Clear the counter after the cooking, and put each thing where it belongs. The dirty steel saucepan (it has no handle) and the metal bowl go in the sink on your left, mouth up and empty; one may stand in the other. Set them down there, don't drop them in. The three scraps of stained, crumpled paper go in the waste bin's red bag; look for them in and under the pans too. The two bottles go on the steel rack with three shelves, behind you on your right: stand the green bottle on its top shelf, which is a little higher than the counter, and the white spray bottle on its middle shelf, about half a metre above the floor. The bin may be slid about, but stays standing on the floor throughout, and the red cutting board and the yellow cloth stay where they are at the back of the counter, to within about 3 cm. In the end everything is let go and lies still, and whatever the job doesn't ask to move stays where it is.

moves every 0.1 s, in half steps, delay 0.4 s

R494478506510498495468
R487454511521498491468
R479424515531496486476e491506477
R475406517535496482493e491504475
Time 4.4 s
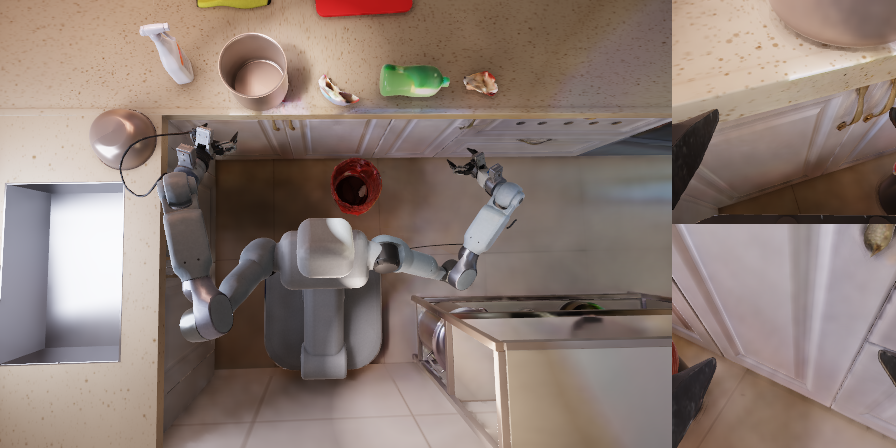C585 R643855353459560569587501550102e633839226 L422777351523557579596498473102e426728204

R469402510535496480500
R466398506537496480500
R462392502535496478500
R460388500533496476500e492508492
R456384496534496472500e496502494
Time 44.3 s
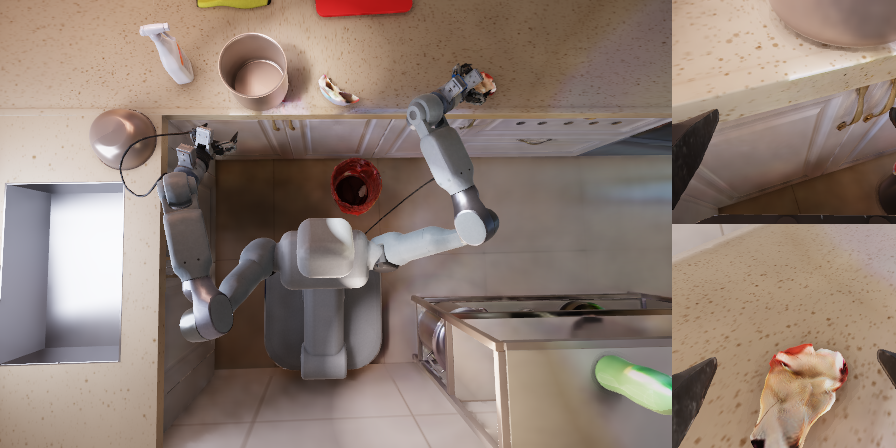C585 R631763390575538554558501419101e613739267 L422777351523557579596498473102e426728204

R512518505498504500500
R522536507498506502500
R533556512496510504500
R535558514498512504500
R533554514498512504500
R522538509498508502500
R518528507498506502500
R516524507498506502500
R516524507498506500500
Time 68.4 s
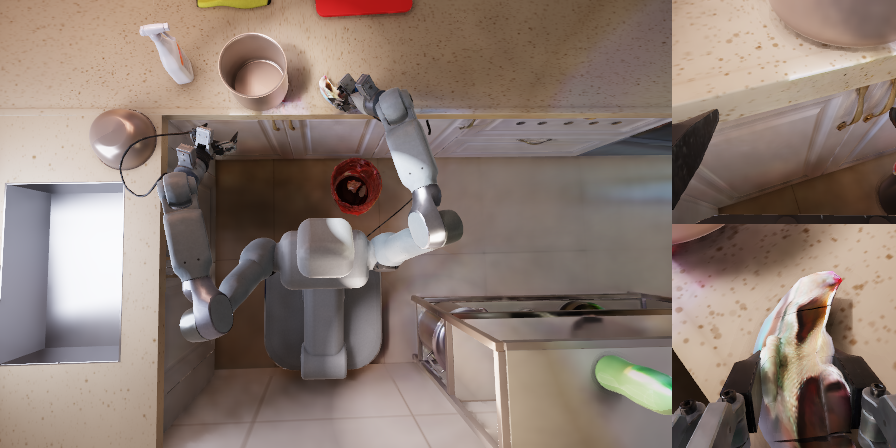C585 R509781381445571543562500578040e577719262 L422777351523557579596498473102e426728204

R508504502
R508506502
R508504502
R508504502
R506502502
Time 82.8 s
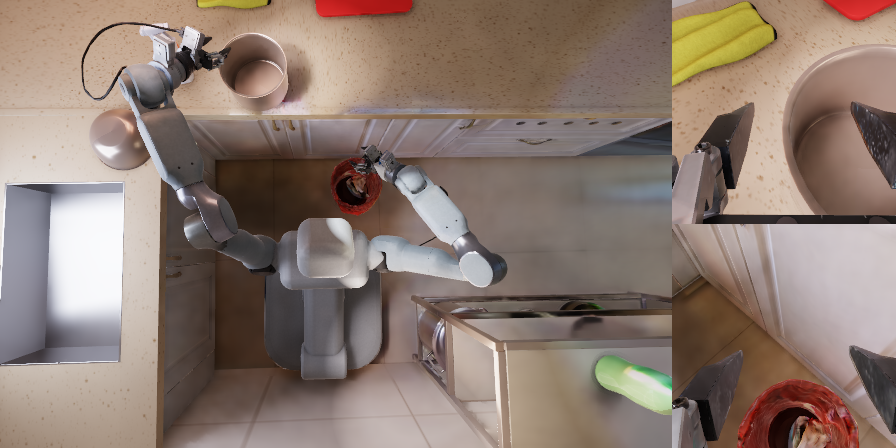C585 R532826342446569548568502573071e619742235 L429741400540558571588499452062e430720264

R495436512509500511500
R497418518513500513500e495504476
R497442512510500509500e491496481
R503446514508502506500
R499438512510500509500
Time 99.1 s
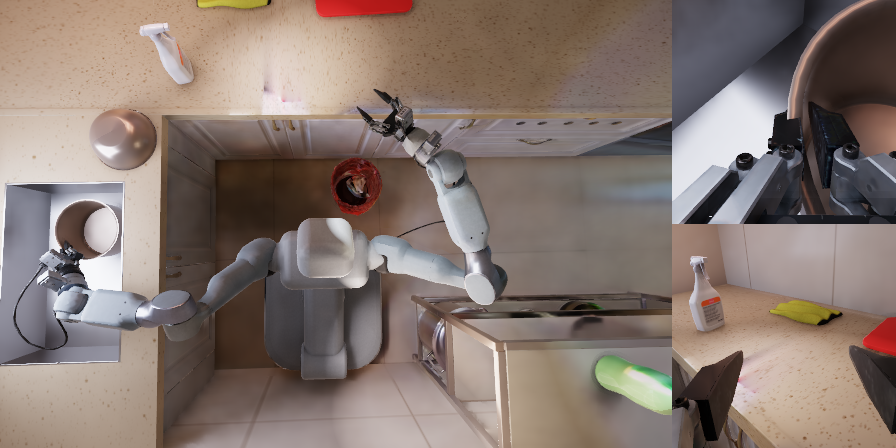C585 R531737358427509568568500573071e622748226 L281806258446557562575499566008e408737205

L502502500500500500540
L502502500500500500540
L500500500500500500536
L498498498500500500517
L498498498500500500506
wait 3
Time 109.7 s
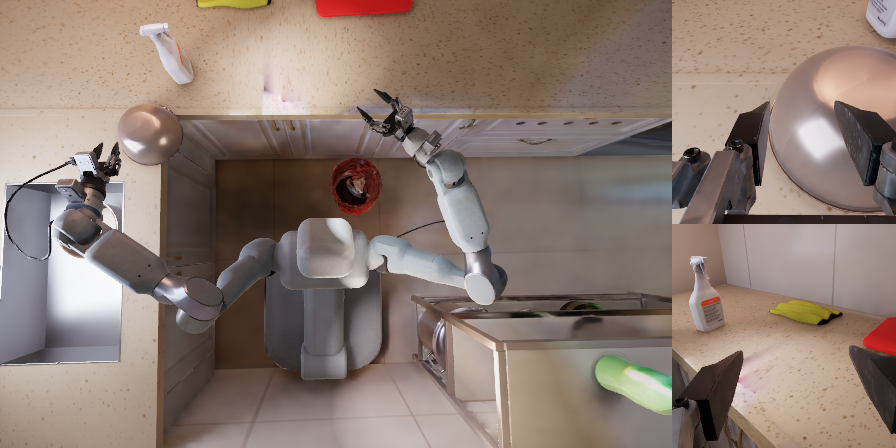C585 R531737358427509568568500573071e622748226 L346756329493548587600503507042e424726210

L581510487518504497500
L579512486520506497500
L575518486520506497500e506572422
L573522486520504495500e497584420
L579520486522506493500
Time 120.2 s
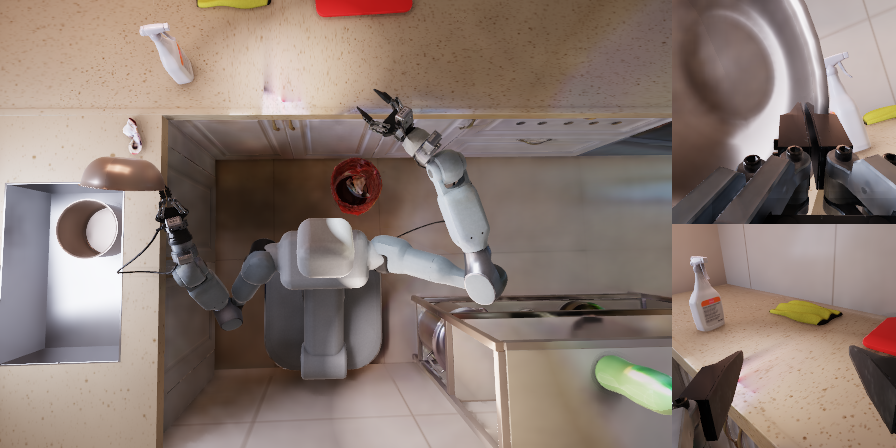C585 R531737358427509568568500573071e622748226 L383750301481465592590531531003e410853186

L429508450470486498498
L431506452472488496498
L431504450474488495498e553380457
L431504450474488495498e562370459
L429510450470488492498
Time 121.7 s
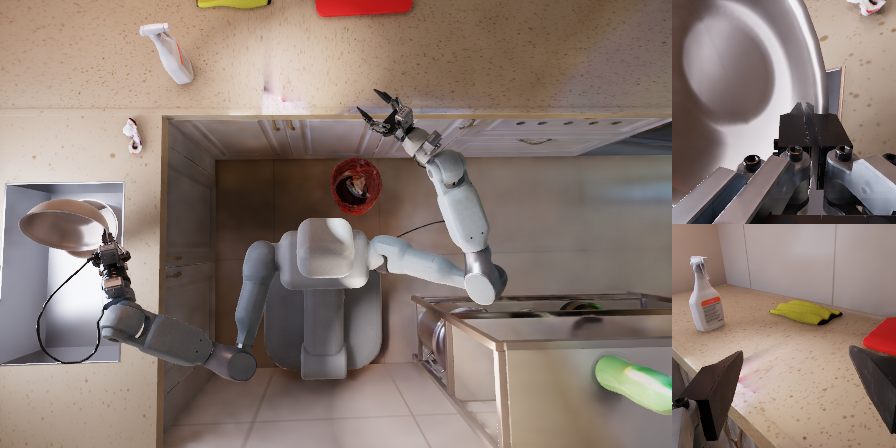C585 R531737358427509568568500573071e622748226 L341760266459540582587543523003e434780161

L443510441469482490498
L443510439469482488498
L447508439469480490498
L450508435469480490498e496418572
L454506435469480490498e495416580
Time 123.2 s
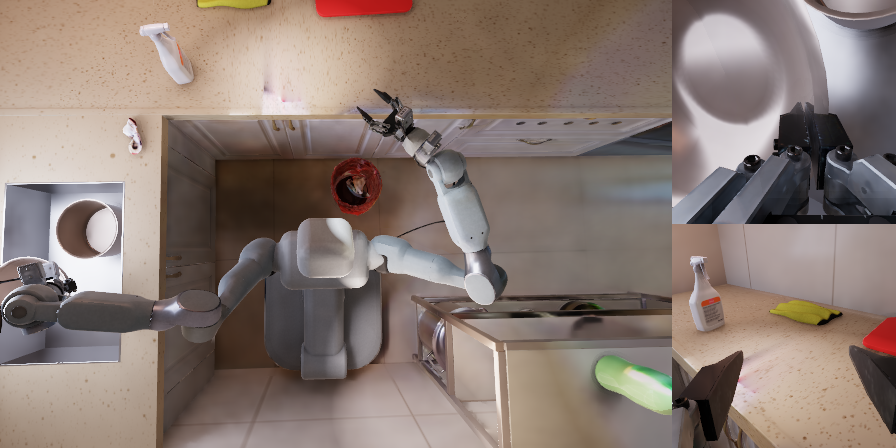C585 R531737358427509568568500573071e622748226 L307773221462592500588536532003e423727208

L503558484492496500498
L500562494
L502570498
L502572498e504496504
L502572496e503496510
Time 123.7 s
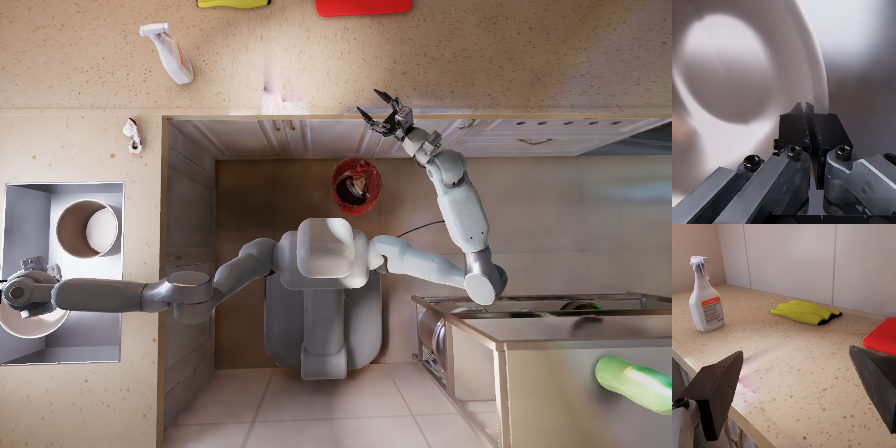C585 R531737358427509568568500573071e622748226 L304783216464592486586538534003e420724218

L503568490
L502566494
L500564498
L502556498e493498514
L500544498e495494524
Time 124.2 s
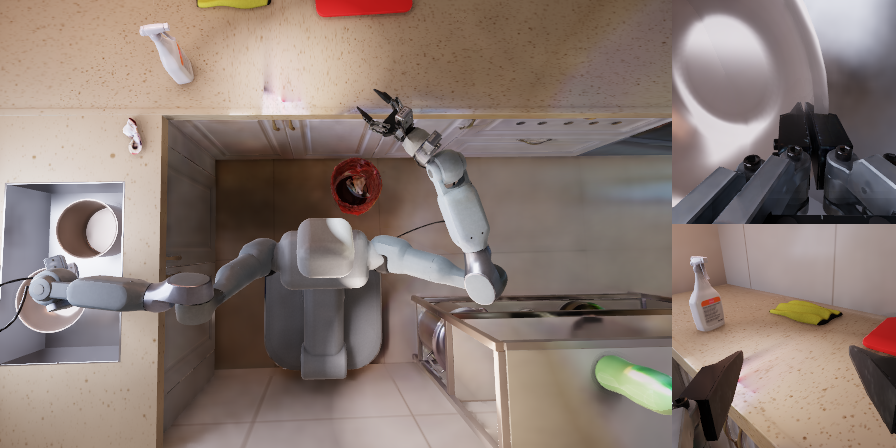C585 R531737358427509568568500573071e622748226 L304802216464592485586539533003e421724217

L499520490
L498516494
L496514496
L498520498e497496520
L498516496e497494524
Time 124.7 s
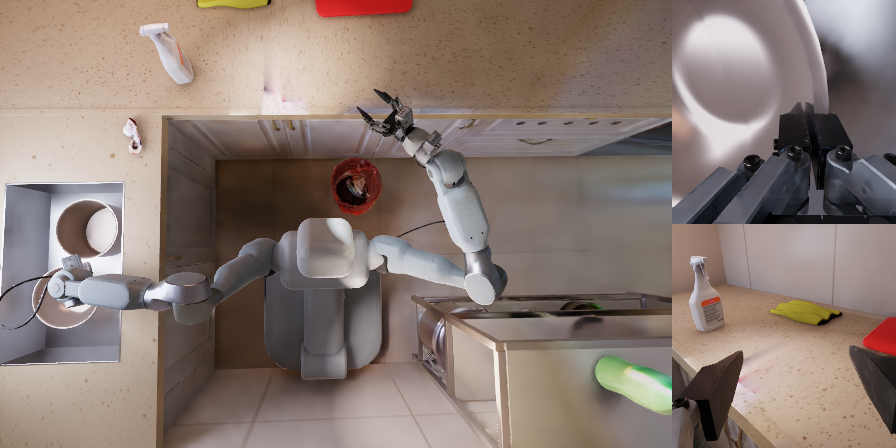C585 R531737358427509568568500573071e622748226 L305815217465592486586538534003e419725218

L496510492
L496508494
L496510496
L496510496
L498508498e497496518
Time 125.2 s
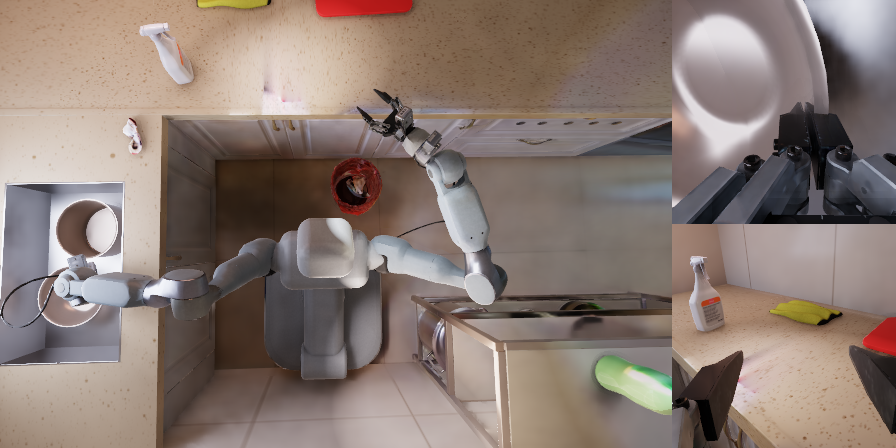C585 R531737358427509568568500573071e622748226 L305820216465592486586538534003e418725220

L502506498e497496520
L504506498
L504506498
L504506498
L504506498
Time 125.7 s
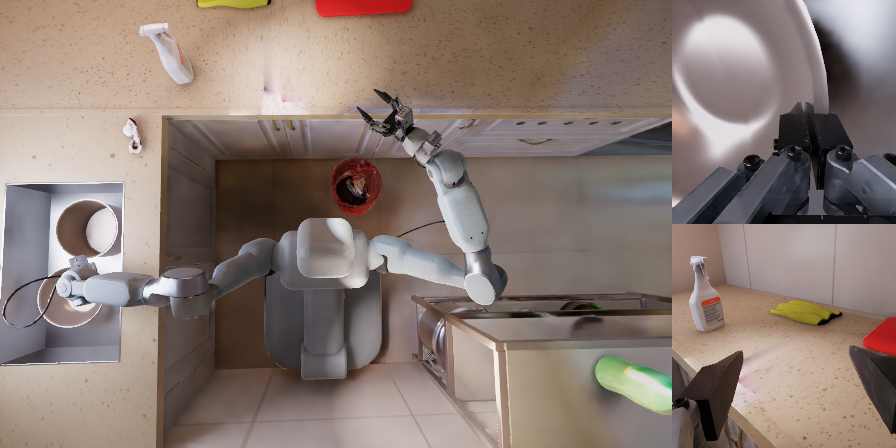C585 R531737358427509568568500573071e622748226 L304821216463592486585540534003e418724221

L502506498
L502506498
L504506498
L504506498500500498540
L502506498500500498540
L500502498500500500540
L498496498500500502521
L498494498500500502509
L498496500
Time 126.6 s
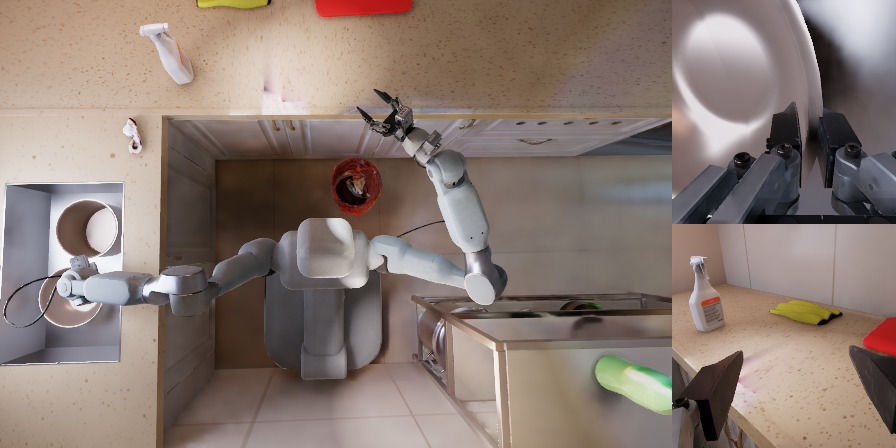C585 R531737358427509568568500573071e622748226 L304822216464592486586539534019e418724222

hold
hold
hold
L506474502
L516452507
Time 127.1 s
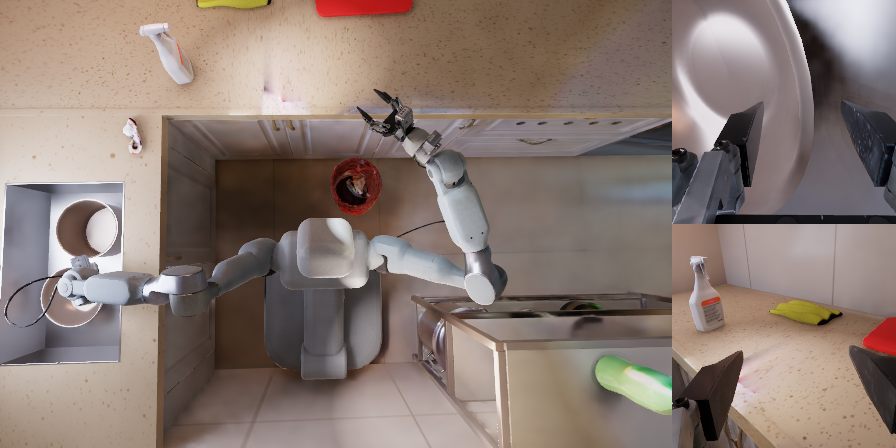C585 R531737358427509568568500573071e622748226 L304822216464592486586539534050e418724222

L518414509
L518396509
L508384504
L502386502
L501412522510504505540e517492511
L499436544522506507540
L507458556526506505535
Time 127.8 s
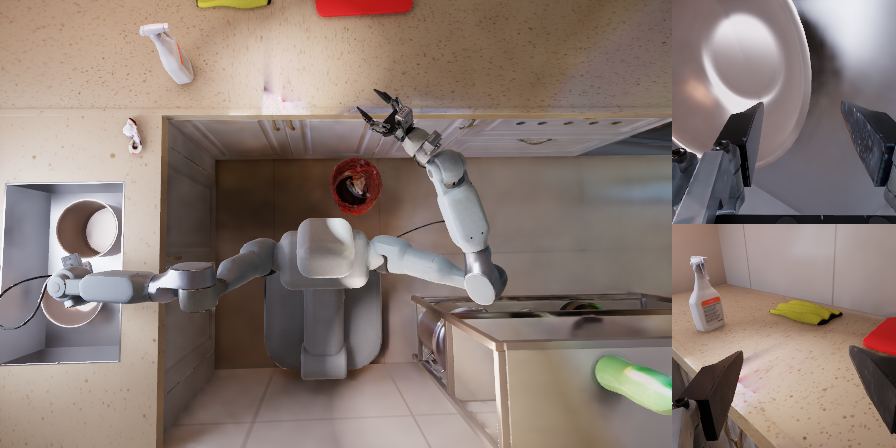C585 R531737358427509568568500573071e622748226 L309803218465592486586538534050e425721225

L510464563528508506516
L514466567528510506506
L516470567528510506500
L516474567526508503500
L518478567524508503500
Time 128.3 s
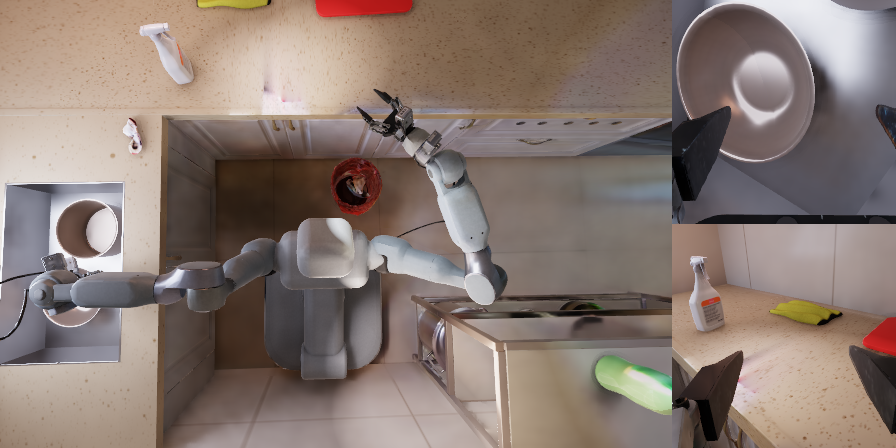C585 R531737358427509568568500573071e622748226 L310788227461592501586537536091e430719225

L520480569524508503500
L522480569524508501500
L524482567522510501500
L524484567522510501500e512512461
L524484567522508501500e510514461
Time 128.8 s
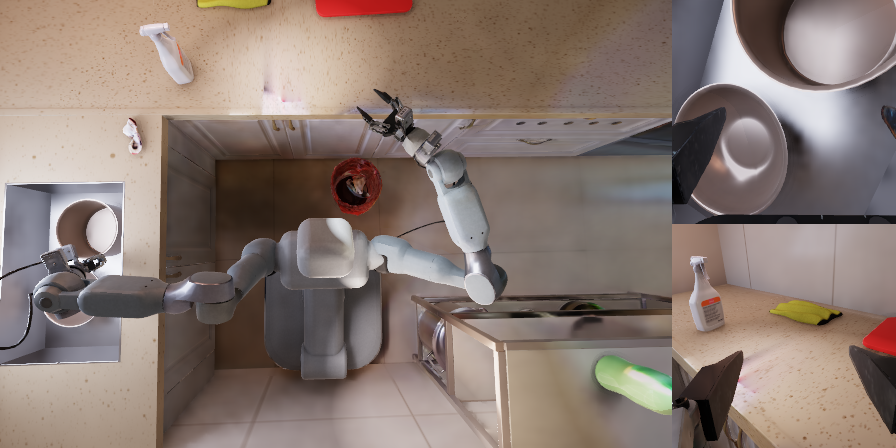C585 R531737358427509568568500573071e622748226 L314780244457587524587532537094e436720218

L528486572522508501500
L530488572520510501500
L530492568520510501500
L532492568520508501500
L534492568518508499500
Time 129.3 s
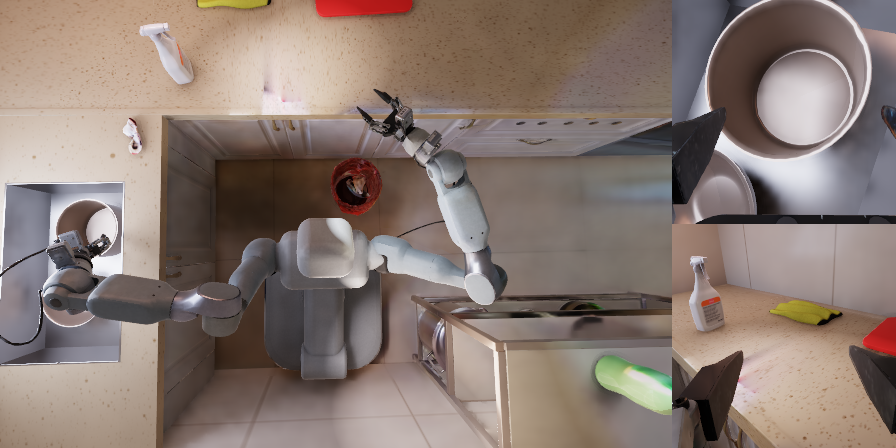C585 R531737358427509568568500573071e622748226 L319775261458580544589526537094e439722210

L536494568518510499500e500518464
L534494566518508501500e496522458
L538496568518508499500
L540498568516510499500
L540496566516508499500
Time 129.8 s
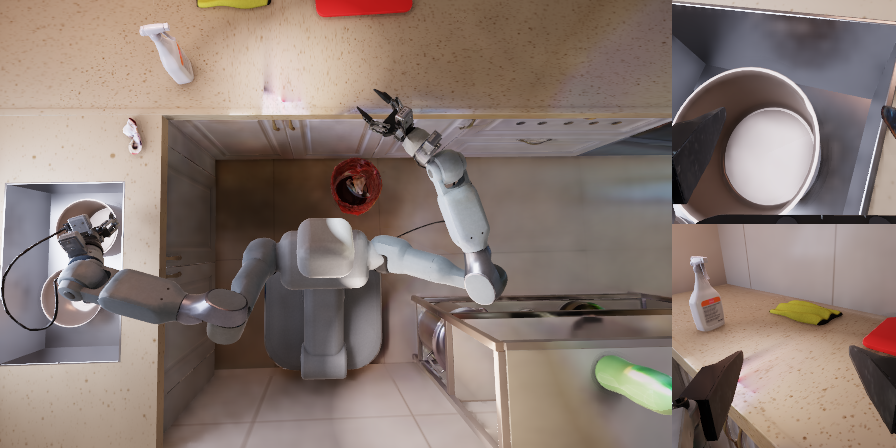C585 R531737358427509568568500573071e622748226 L327772280461569561592521534094e442725204

L540496566516508501500e490526463
L542498565516508501500e482530457
L546498567518510499500
L546498567516508499500
L544500565514508501500
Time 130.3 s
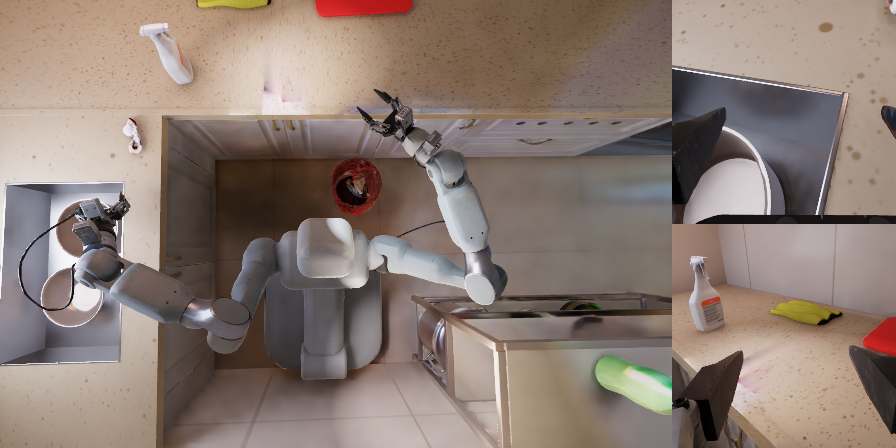C585 R531737358427509568568500573071e622748226 L335770296464559573593517532094e441728198

L546500565514508501500e470532466
L549500563514506499500e462538462
L552496565514508499500
L551498563514508501500
L551500563514506501500e463526482
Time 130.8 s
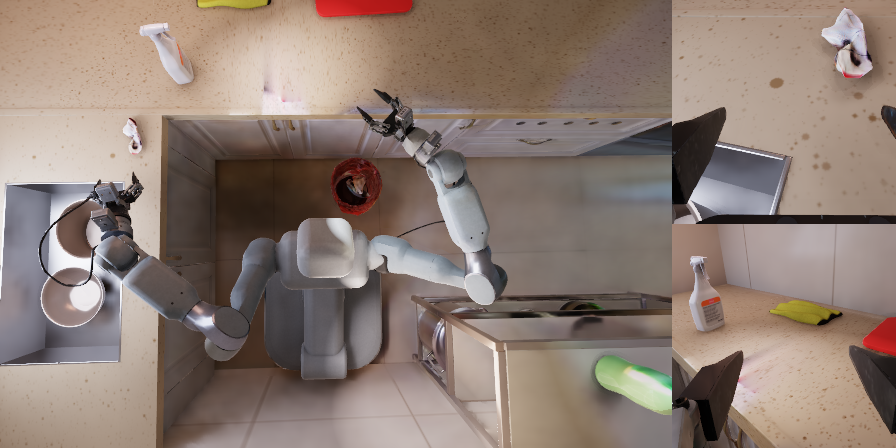C585 R531737358427509568568500573071e622748226 L344769310468549581595514529094e438733192

L551502559512506501500e457530482
L557498561514508499500
L555496561514506501500
L553502559512506501500
L555504559510504501500e461510508
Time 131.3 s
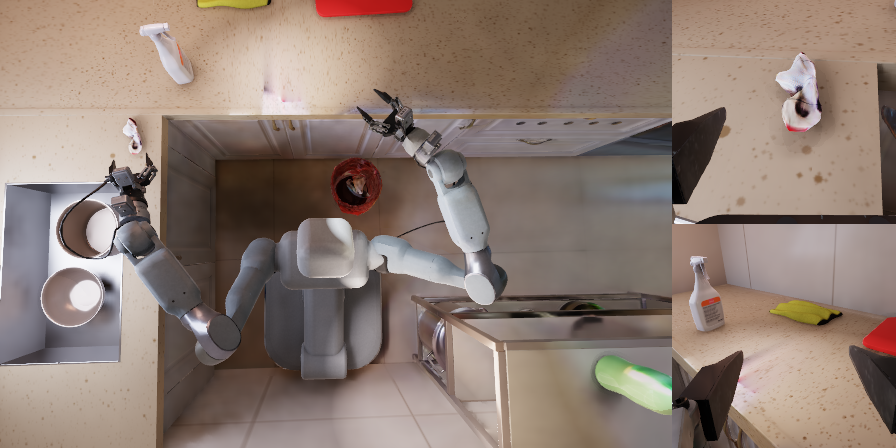C585 R531737358427509568568500573071e622748226 L354768326471538588596511527094e431738187

L553504561512504499500e457510512
L559500561514506501500
L555504557512504501500
L557506559510504499500
L555506559510504499500
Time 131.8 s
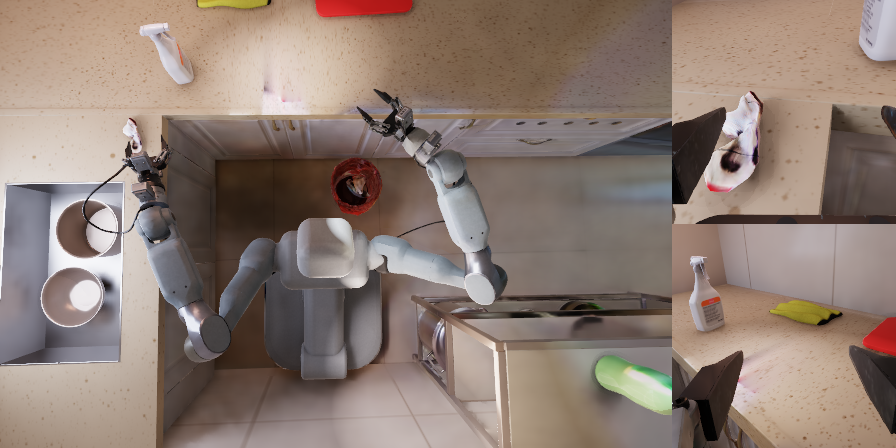C585 R531737358427509568568500573071e622748226 L365767340473527593596508526094e423741188

L555506559512504501500
L555506559512504501500
L551508555510502499500
L536506536506502498500
L530506530506502500500
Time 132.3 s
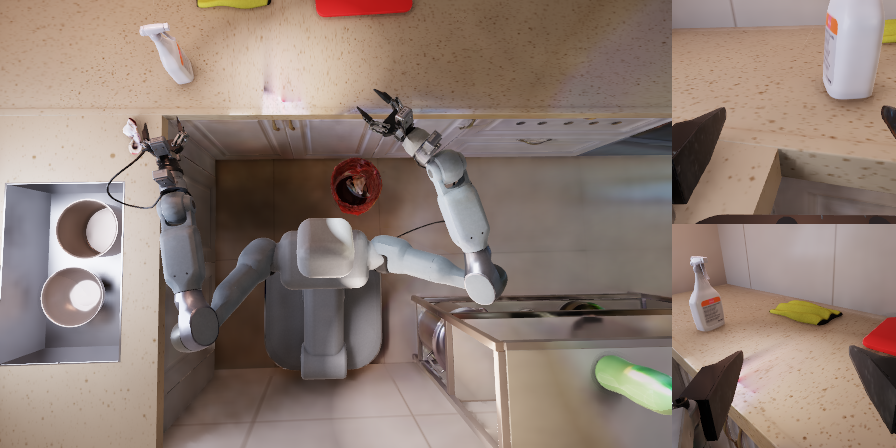C585 R531737358427509568568500573071e622748226 L378765356475513596597505525094e414739196

L524502529508502498500
L528508530
L521506525504500500500
L517502521
L517506517502502500500
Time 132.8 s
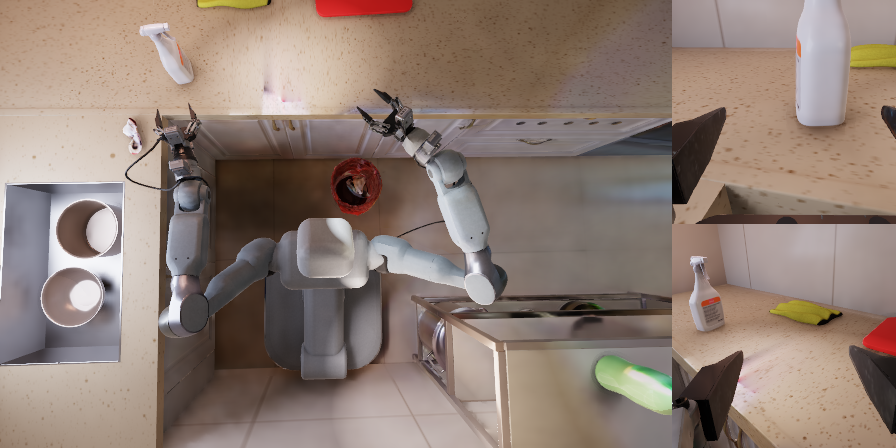C585 R531737358427509568568500573071e622748226 L386765365475506597597502525094e408737204

L513502513504502498500
L511502513
L513504513502502500500
L513502513
L508504508
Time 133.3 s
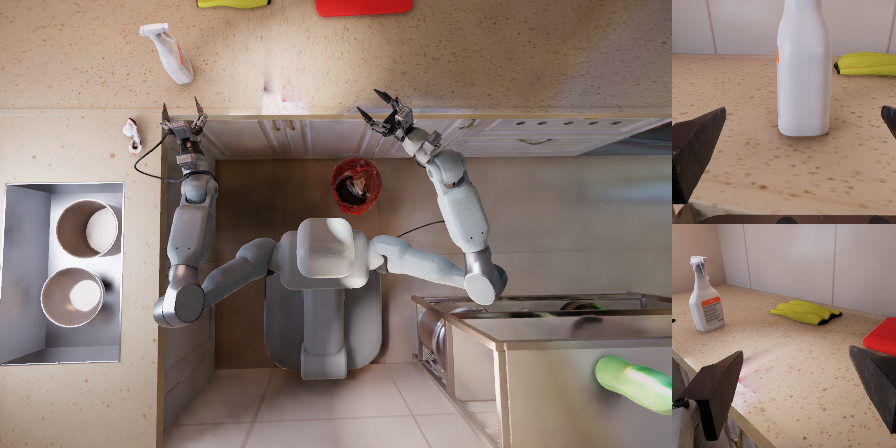C585 R531737358427509568568500573071e622748226 L390765370475502597597500525094e405735211

L504502504
hold
hold
L495500522
L490500543
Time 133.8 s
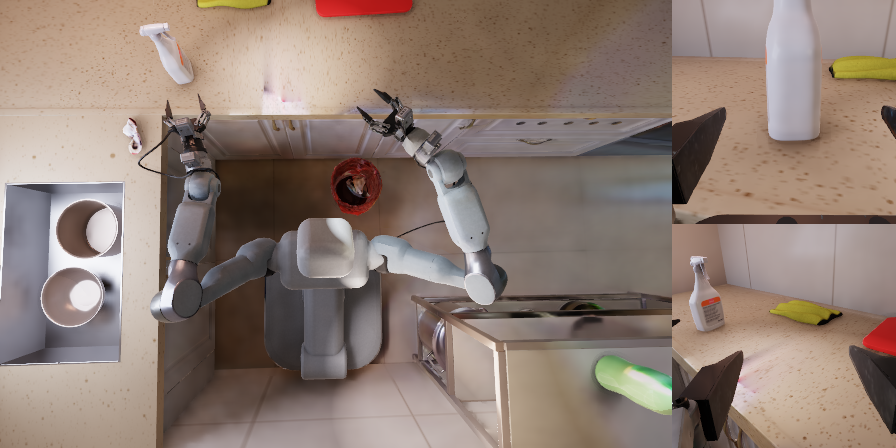C585 R531737358427509568568500573071e622748226 L392766372476501597597500524094e403735215

L482500561
L480498569
L480498567
L480498567
L480498571
L482500567
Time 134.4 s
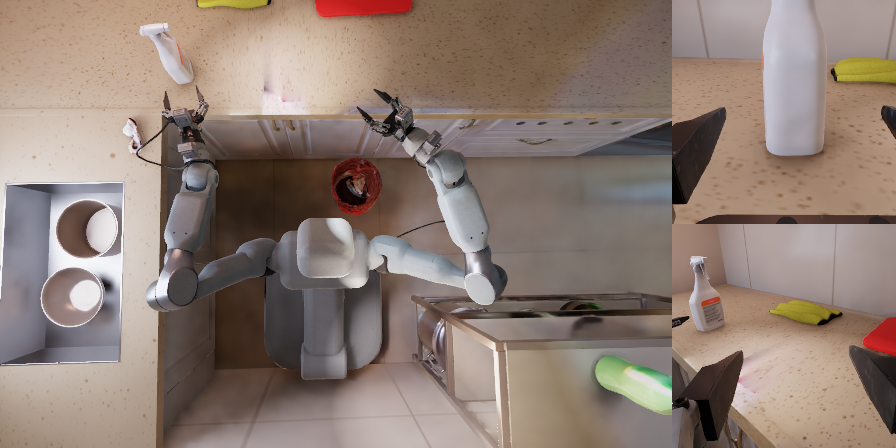C585 R531737358427509568568500573071e622748226 L389766381476501597597500524094e401734223

L484500561
L485500557
L487498545
L488500535
L495500520502500500460
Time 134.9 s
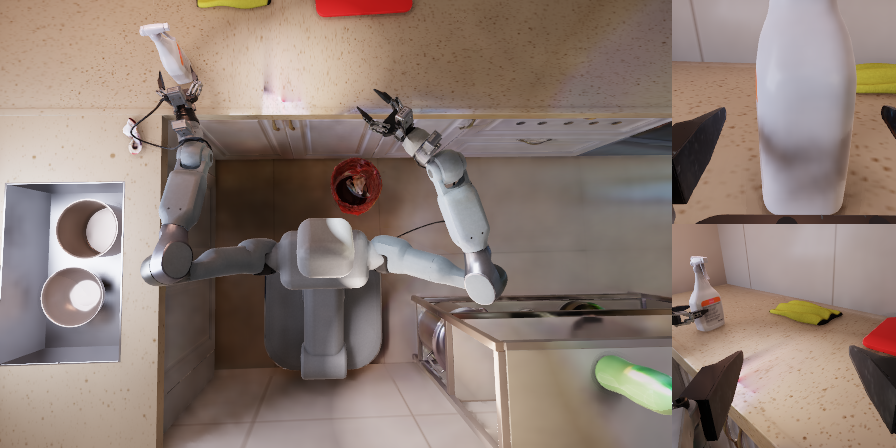C585 R531737358427509568568500573071e622748226 L384766399476501597597500524094e397733240

L498502508500500498460
L502502502500500500460
L502498500500500500460
L500500500500500500460
L500500500500500500460
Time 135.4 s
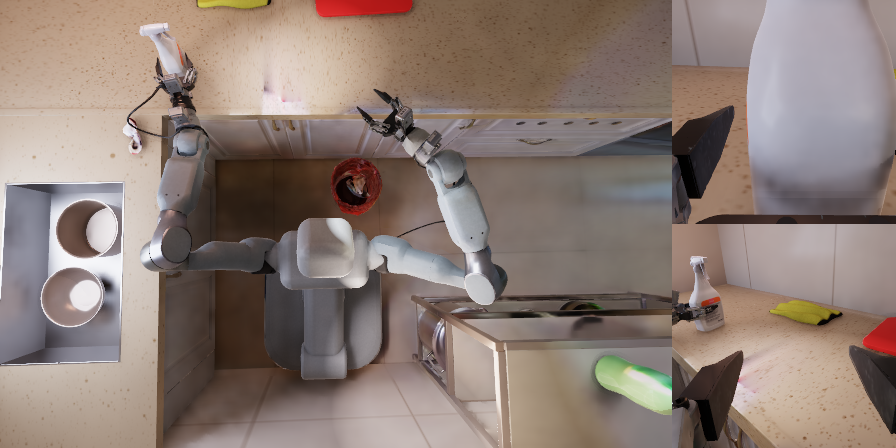C585 R531737358427509568568500573071e622748226 L382766406476501597597500524066e396734248

L500500500500500500460
L500480500
L500462500
L500432500
L502404500
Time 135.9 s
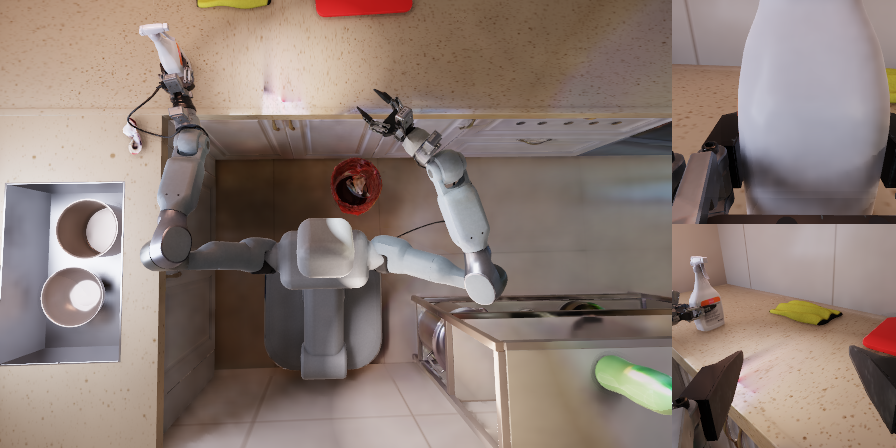C585 R531737358427509568568500573071e622748226 L382766406476500597597500524058e396734248

L502420500508500502490
L502456500506500502490
L500486500
L500486500
L500484500
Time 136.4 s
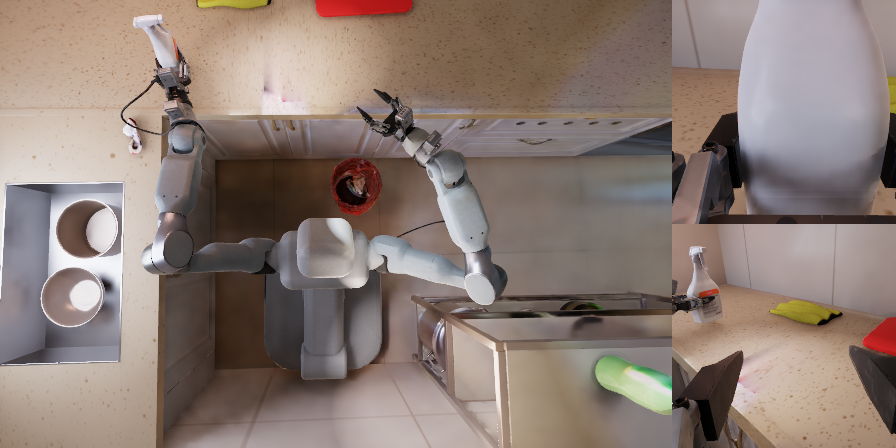C585 R531737358427509568568500573071e622748226 L382757406476503597597500524057e398733246

L500484500
L500488498
L502490498
L502494500
hold
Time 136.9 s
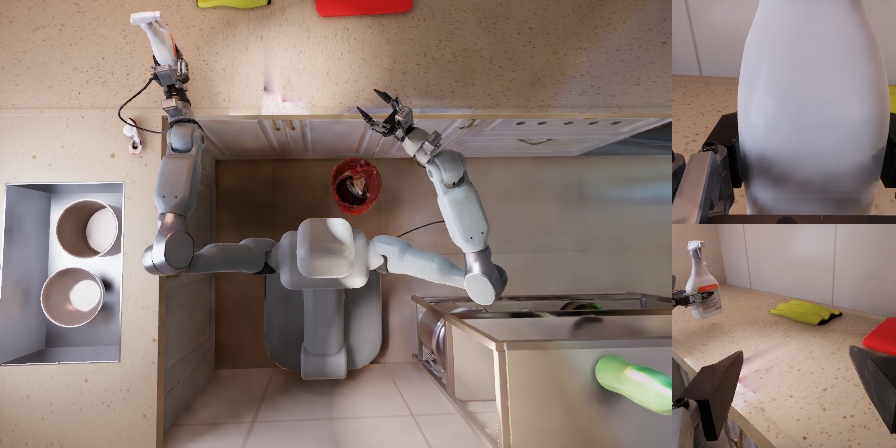C585 R531737358427509568568500573071e622748226 L382755406475502597597500525057e399732245

hold
hold
hold
L530500498500506500490
L560500493500512498490
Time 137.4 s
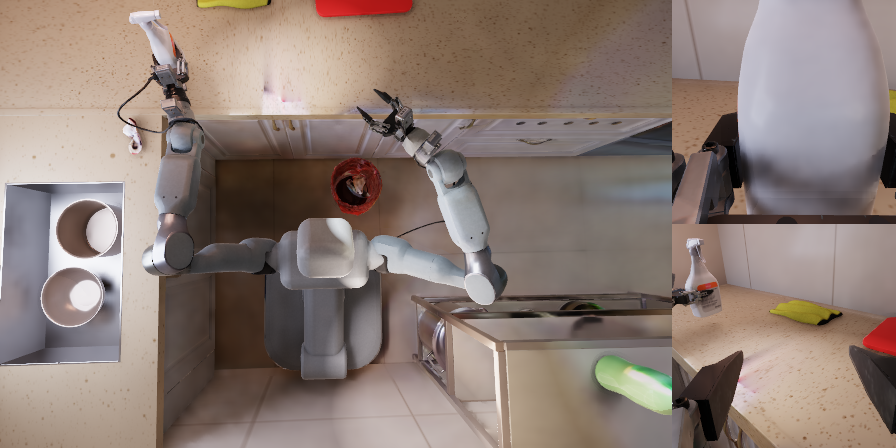C585 R531737358427509568568500573071e622748226 L382754406476501597597500524057e399732245

L564500494500512498490
L565500492500512500490
L571504490500514500490
L577502488500516500490
L575502488500516500490
L575502488500516500490
L575502490500514500490
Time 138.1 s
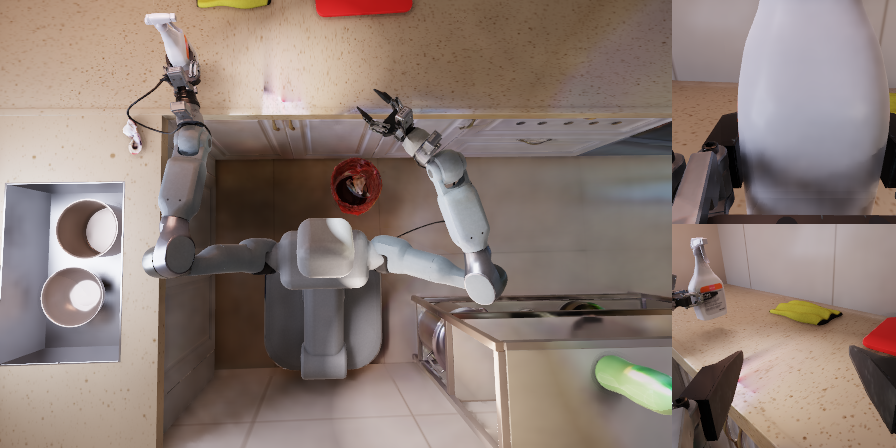C585 R531737358427509568568500573071e622748226 L397754405485501599599499515057e399731243

L577502488500514500490
L579502488500516500490
L575502488500516500490
L573502486500514500490
L575502486500516500490
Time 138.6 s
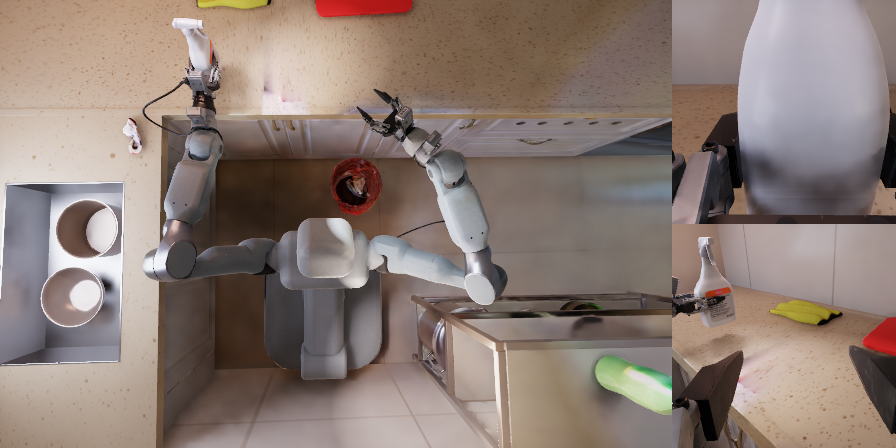C585 R531737358427509568568500573071e622748226 L413754403497501600600500503057e400731241

L575502486500516500490
L571502486500514500490
L575504484500516500490
L575506486498516500490
L573508486498514500490
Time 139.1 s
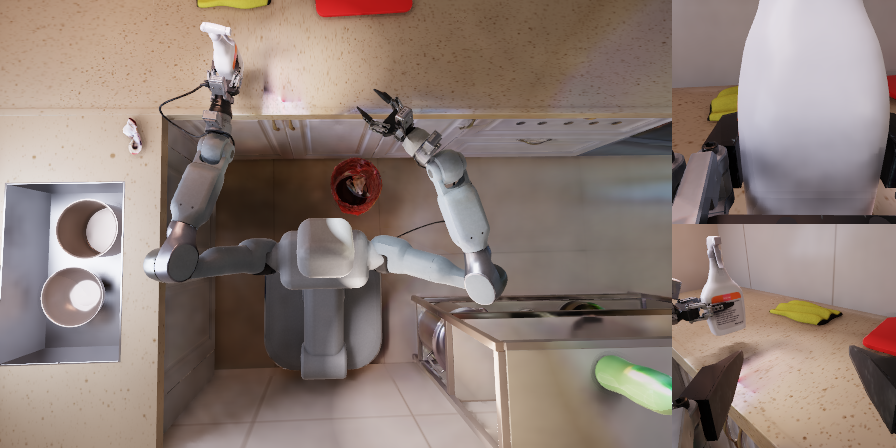C585 R531737358427509568568500573071e622748226 L431754400510500599599500490057e401731240

L575508486498514500490
L575508484498516500490
L573508484500516500490
L573508484500516498490
L573508484498516500490
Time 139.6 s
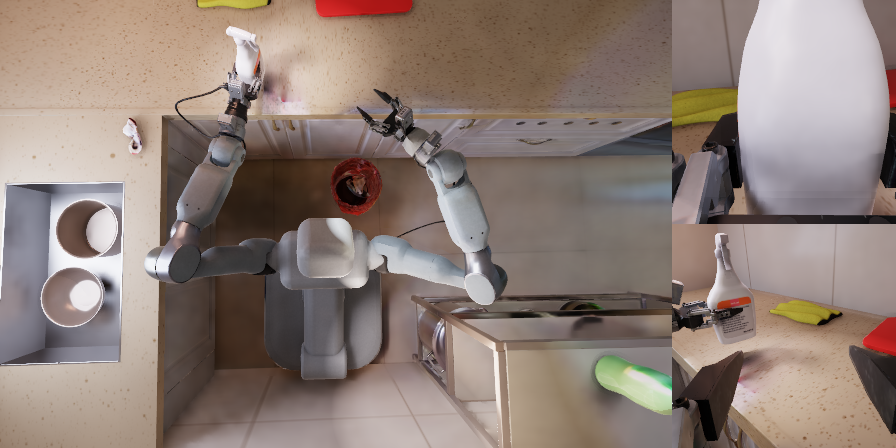C585 R531737358427509568568500573071e622748226 L451754396524500597597500476057e402730241

L571508484498514500490
L573506484498514500490
L571508484498516500490e497502520
R475490511 L571506484498516500490e495504522
R451482521502498502500 L569508484498514500490
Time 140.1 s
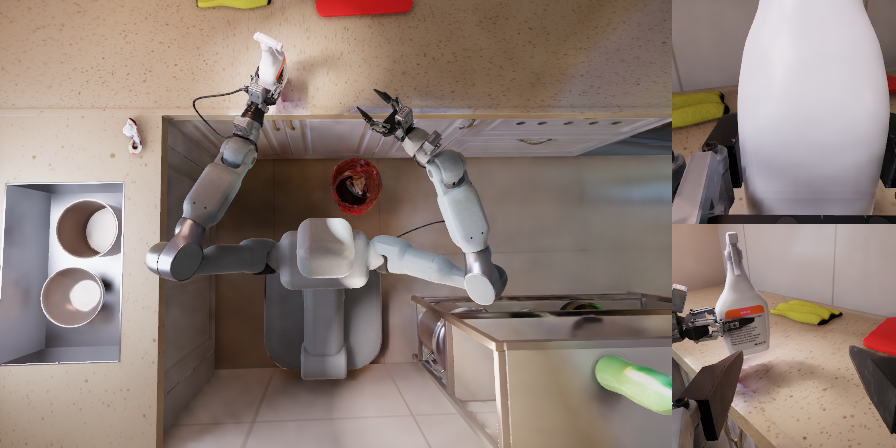C585 R531737358427509568568500573071e622748226 L467754393535500594594500465057e403729243

R443482523 L567506484498514500490
R465492514 L543506488500510500490
R469490512502498500500 L533506492500508498490
R469488514 L531506492498506498490
R467492514 L535506490498506500490
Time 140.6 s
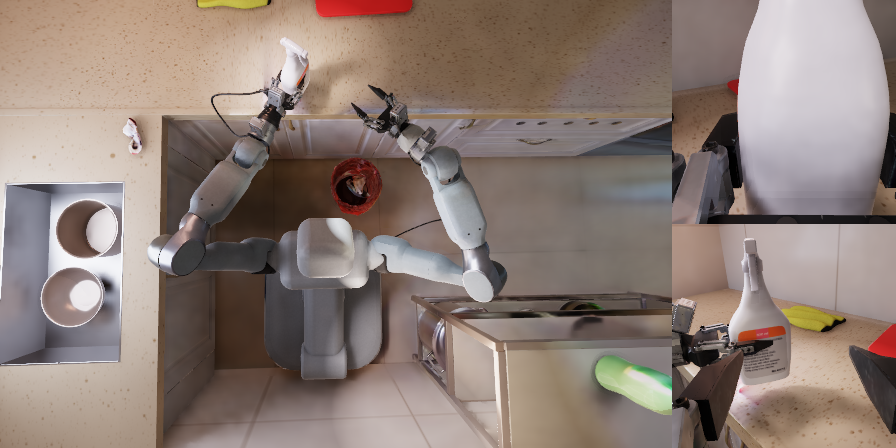C585 R526734360427508568568500574071e620744229 L485754389547500588588500453057e404728247

R473492512502498500500e493488522 L526506493498506500490e489508515
R477494509e497494520 L520508495e485510515
R484496507 L512504497498504498490
R484494505 L514502497
R484494507 L512504499
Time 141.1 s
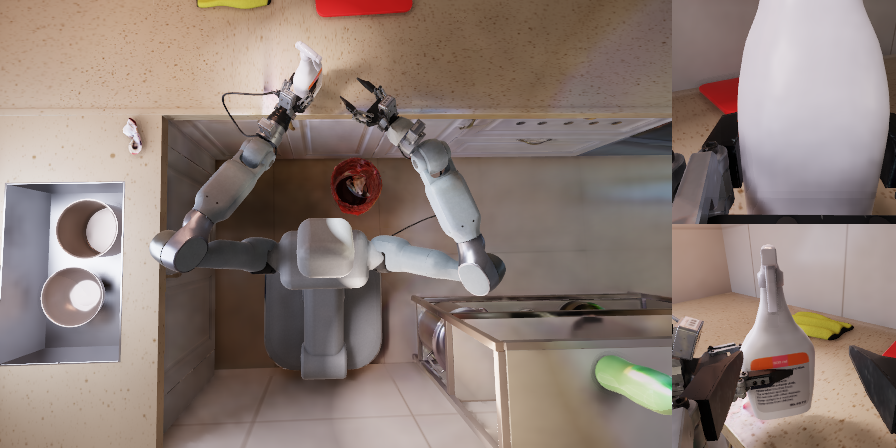C585 R518732364426507567567500574071e616739234 L494754386553500585585500447057e405728250

R484494507500498502500 L512504499500502500490
R486494507 L512502497
R490498503 L504504498
R494498500 Le490506505
R496498498 L498504502e490508505
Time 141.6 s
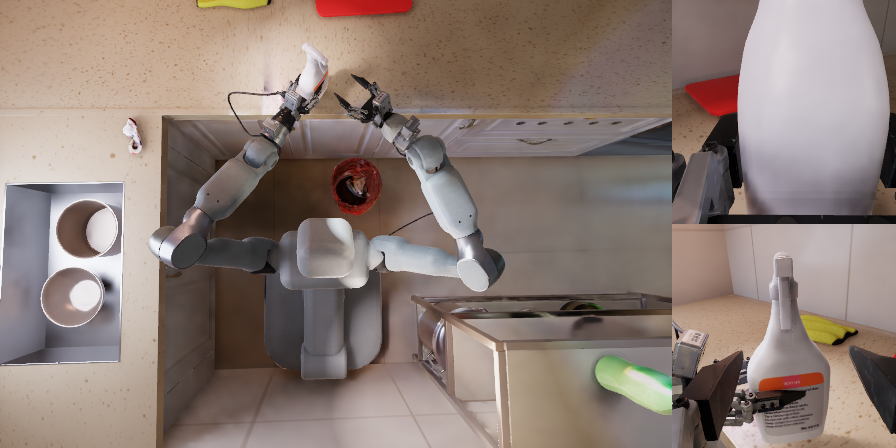C585 R514731365425506566566500575071e614737237 L498755385555500584584500445057e404729252

L498506500
L498504500
L498504500
hold
hold
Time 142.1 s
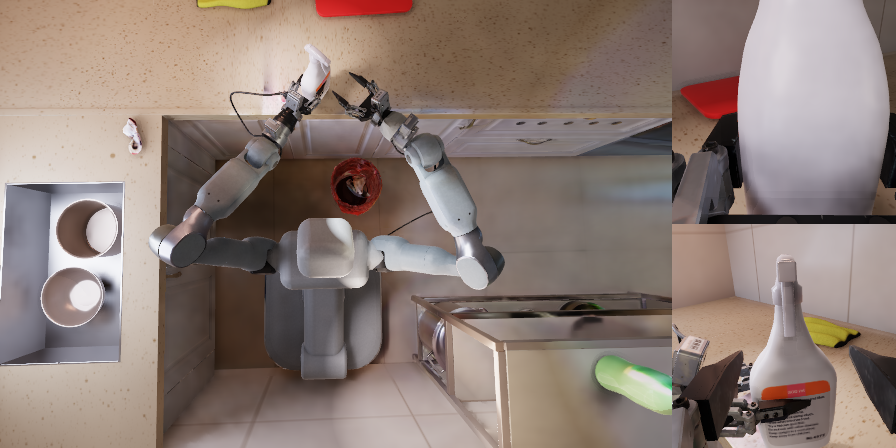C585 R513730366425505566566501575071e614736238 L499754385556500583583500444057e404729253

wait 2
R477504519
R454506537
R454510537
R458506538
R460504536e483490549
R462506534e489494549
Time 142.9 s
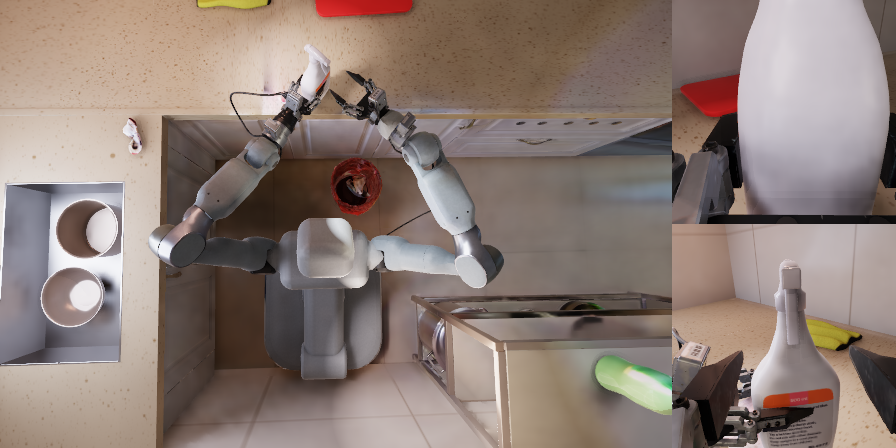C585 R510730368425505566566501575071e612735240 L499755385556500583583500444057e404729253

R470504526
R479500519
R483500515
R485500515
R487502513e503506524
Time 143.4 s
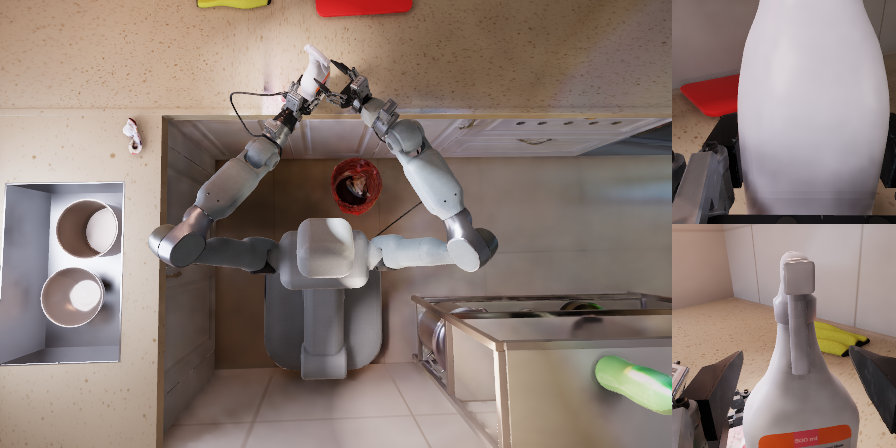C585 R499732377425505566566501575071e606730251 L499755385556500583583500444057e404729253

R489502513e509508525
R491500512
R491500512
R491500512
R494500508
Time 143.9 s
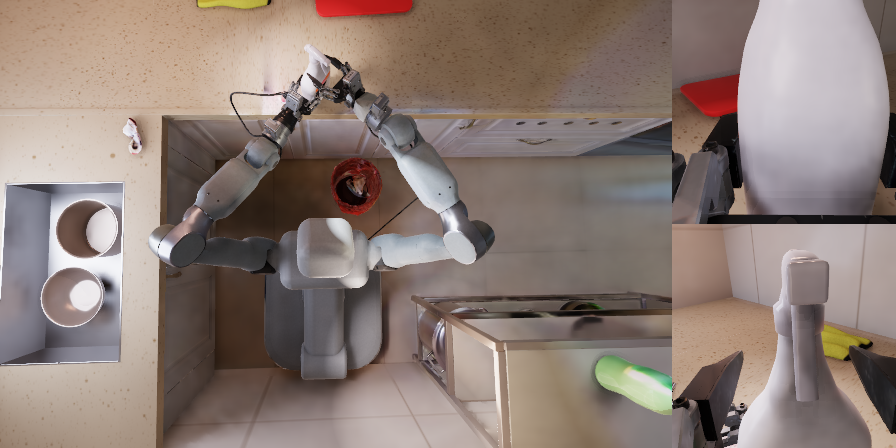C585 R495732380425506566566500575071e603729256 L499755385556500583583500444057e404729253

R498500504500502500460
R500500502502502500460e510508507
R500500500502500500460e510508507
R502502498500498500460
R500500496500498500465
